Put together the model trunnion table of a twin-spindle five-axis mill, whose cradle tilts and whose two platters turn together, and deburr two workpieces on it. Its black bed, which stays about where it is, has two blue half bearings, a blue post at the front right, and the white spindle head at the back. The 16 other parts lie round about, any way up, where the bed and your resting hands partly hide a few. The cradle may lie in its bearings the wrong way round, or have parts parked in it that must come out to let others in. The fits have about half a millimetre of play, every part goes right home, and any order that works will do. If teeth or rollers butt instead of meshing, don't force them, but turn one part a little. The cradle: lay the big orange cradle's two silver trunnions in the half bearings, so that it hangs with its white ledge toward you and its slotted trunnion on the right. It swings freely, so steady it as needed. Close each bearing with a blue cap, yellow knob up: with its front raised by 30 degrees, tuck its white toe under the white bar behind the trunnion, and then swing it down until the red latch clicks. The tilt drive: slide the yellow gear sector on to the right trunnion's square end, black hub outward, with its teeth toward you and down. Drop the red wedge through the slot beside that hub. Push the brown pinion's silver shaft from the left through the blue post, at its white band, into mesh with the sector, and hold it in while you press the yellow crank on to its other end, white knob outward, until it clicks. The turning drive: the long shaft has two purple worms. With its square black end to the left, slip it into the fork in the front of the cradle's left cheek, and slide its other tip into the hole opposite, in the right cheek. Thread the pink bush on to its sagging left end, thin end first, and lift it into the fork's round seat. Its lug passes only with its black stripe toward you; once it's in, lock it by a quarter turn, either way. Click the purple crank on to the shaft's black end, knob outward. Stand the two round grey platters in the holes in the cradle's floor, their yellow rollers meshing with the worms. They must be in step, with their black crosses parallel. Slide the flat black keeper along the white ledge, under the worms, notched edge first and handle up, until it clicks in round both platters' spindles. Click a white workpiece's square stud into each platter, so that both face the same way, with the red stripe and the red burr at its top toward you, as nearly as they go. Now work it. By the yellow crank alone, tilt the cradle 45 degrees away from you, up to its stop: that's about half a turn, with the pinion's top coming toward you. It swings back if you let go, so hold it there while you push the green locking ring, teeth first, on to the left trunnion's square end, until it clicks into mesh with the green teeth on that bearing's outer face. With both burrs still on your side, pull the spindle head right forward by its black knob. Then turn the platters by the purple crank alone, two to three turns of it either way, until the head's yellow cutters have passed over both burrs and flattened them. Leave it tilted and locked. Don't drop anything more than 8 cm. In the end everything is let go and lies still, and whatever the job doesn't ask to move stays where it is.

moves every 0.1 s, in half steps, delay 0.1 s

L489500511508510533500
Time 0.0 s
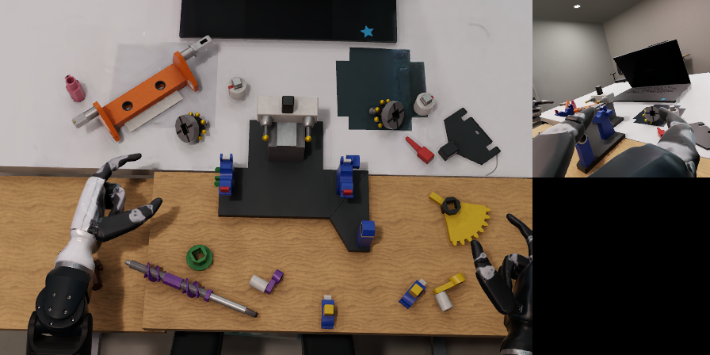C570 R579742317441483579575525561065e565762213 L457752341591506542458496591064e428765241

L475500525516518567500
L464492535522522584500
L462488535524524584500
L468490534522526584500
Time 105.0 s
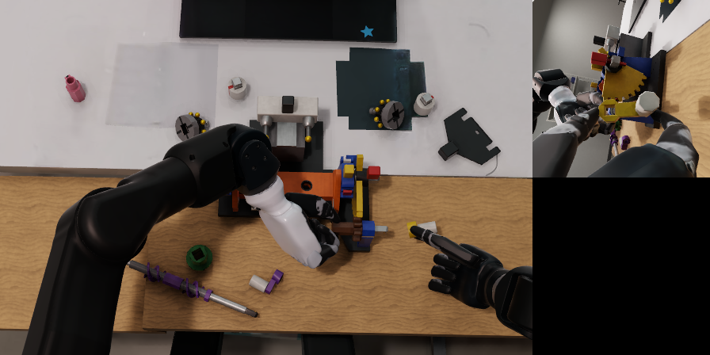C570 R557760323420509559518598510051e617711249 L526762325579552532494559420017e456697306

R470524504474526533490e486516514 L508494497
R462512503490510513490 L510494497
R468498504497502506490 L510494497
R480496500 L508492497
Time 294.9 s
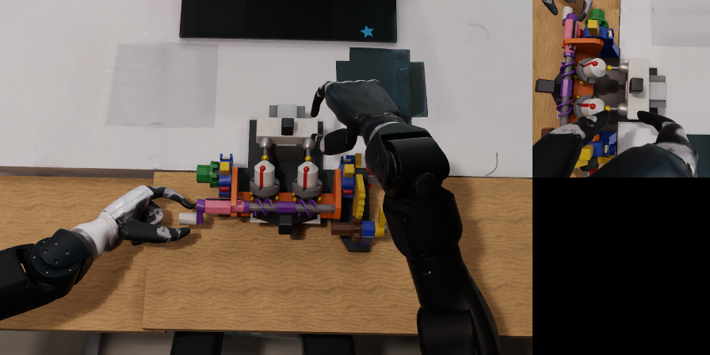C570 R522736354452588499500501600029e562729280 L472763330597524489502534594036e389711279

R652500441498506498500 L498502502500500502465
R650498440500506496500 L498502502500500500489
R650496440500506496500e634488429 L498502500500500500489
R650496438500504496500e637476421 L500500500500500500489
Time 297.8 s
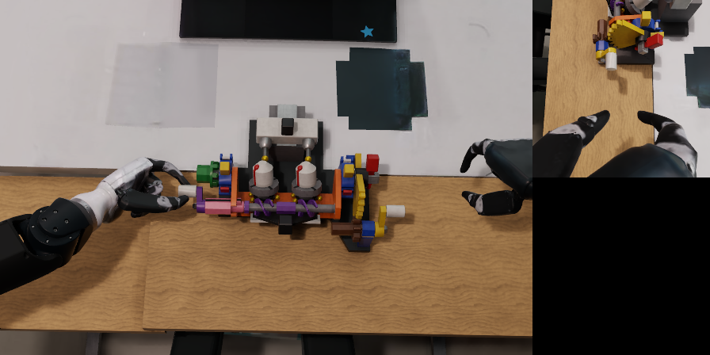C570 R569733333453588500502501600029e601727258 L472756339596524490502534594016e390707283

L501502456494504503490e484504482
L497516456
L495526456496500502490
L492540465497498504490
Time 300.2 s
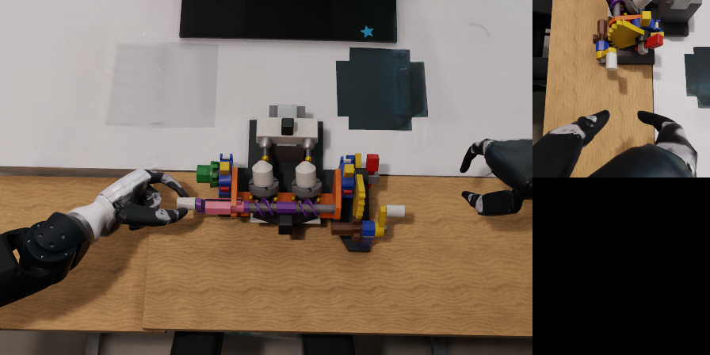C570 R569733333453588500502501600029e601727258 L472754333596524489502534594016e387709279

L489552475497498504490
L490548497
L490542513500496502490
L491528529504496500490
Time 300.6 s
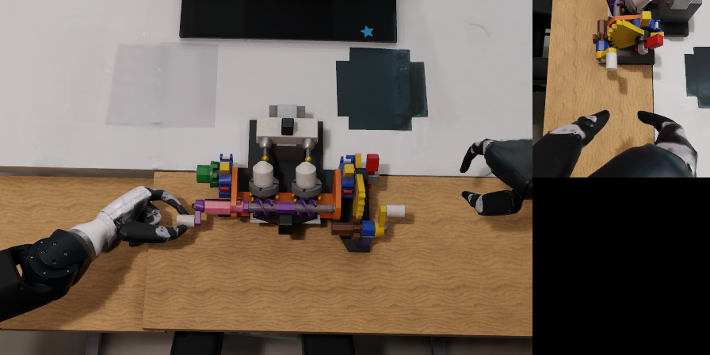C570 R569733333453588500502501600029e601727258 L471761329596525489501535594016e387712277

L496516537
L499502542504496500490
L500492546506496497490
L503482542
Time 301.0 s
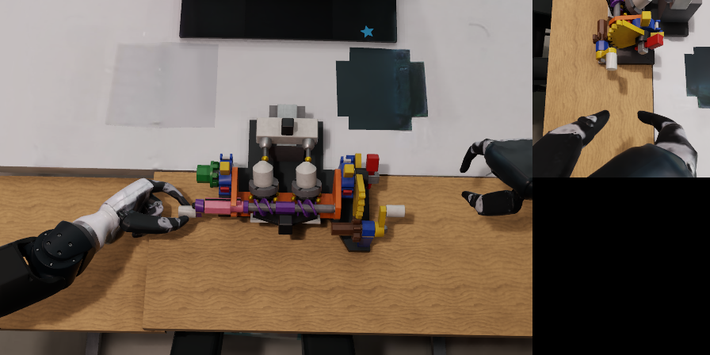C570 R569733333453588500502501600029e601727258 L471765335596524490501534594016e390715279

L503474540504500498490
L506464530
L507458523502502498490
L506458503500502500490
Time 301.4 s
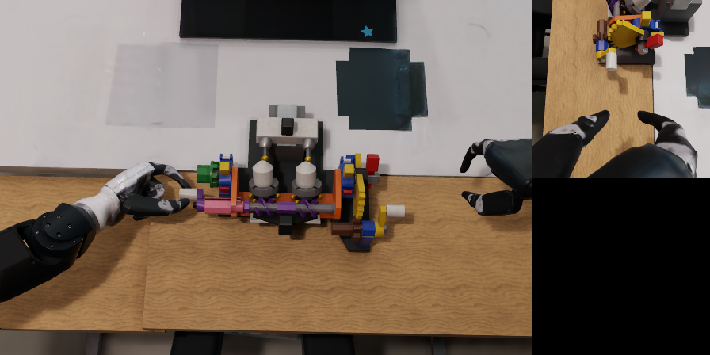C570 R569733333453588500502501600029e601727258 L472761340597524490502533594016e391713281

L507452493500502498490
L507464477500504498490
L506480467498504500490
L503494473
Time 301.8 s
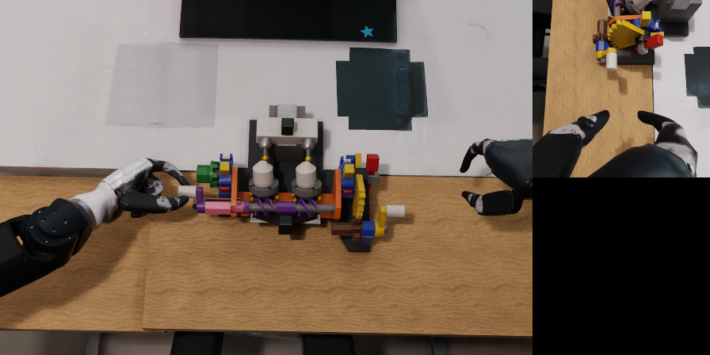C570 R569733333453588500502501600029e601727258 L472755338597524489502534594016e390710281

L501502474496502502490
L499506474
L500508470
L499510476494502503490
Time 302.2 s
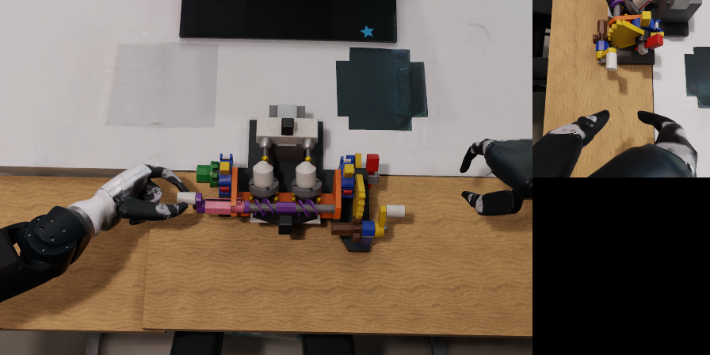C570 R569733333453588500502501600029e601727258 L472754335596524489502534594016e388709280

L498514480
L496518482498500502490
L496522482
L496524480498498502490
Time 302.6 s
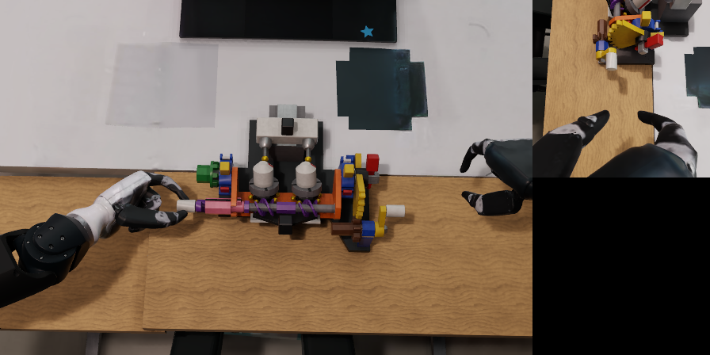C570 R569733333453588500502501600029e601727258 L472754332596524489502534594016e387709279

L494526483
L494524485
L495518491
L496508498
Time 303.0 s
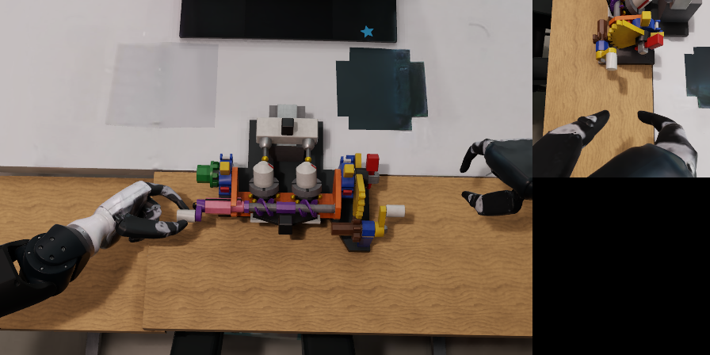C570 R569733333453588500502501600029e601727258 L472757330596524489502535594016e387710278

L498504500
L498504500
L498504502
L498504502
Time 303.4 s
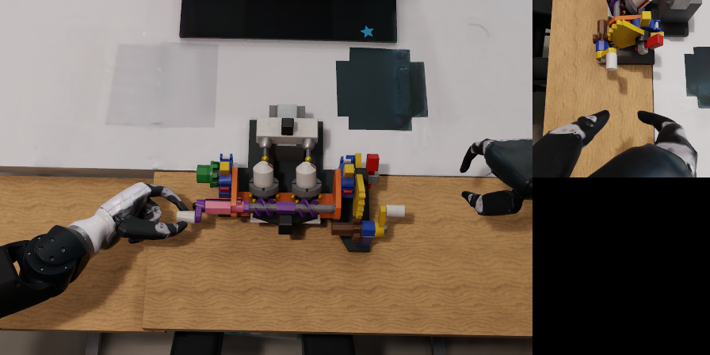C570 R569733333453588500502501600029e601727258 L472757329596524489502535594016e387710278

L498504500
hold
hold
hold
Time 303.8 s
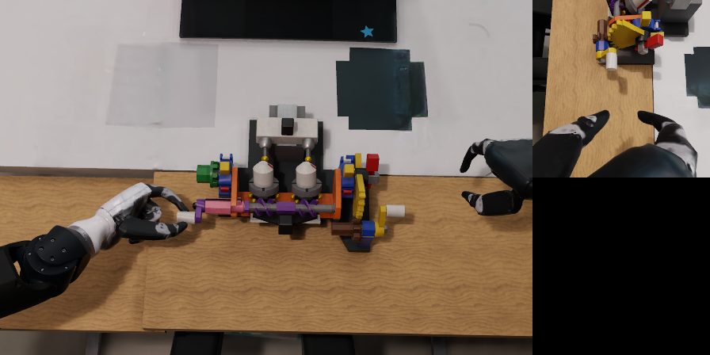C570 R569733333453588500502501600029e601727258 L472758329596525489502535594016e387711278

hold
L498500502502500500519
L498500502502500500519
L500500502500498500514
